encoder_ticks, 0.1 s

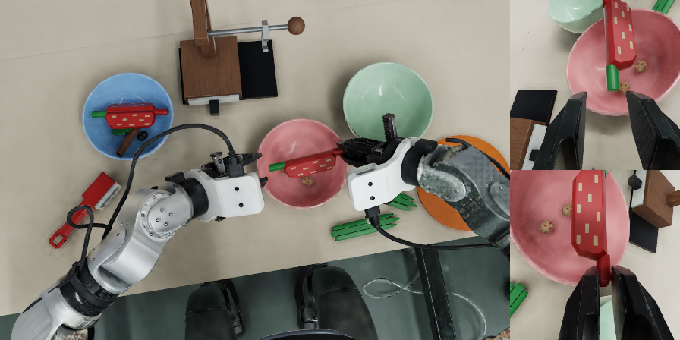R joints -40 -78 36 -16 14 -1 40, 295 -118 93, 41 61 -68, 79 13 60, 10. L joints -44 55 -33 -29 -23 35 -37, 280 6 97, 33 -77 -55, -91 -12 -39, 28. Camera 146 27 816, 19 -2 -98, -12 -99 0
1597,1160,2461,1860,2210,2038,2500,10,1547,2677,1670,1716,1783,2447,1626,28

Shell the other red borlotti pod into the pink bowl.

1597,1160,2461,1860,2210,2037,2500,0,1533,2640,1637,1736,1806,2455,1642,28
